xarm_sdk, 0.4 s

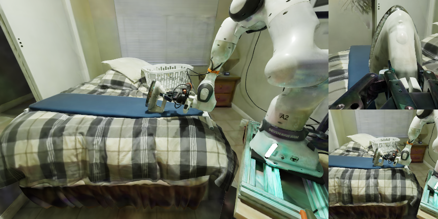R 614 -108 180, 98 20 9, 19 -98 1, 33. Camera 150 585 493, 48 -74 -46, -84 -55 1
arm.set_servo_cartesian([613.9, -108.0, 179.6, 7.8, -84.8, -176.5])
arm.set_gripper_position(315)

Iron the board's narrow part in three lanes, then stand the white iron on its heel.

arm.set_servo_cartesian([616.5, -109.3, 180.3, 5.3, -84.4, -174.2])
arm.set_gripper_position(701)
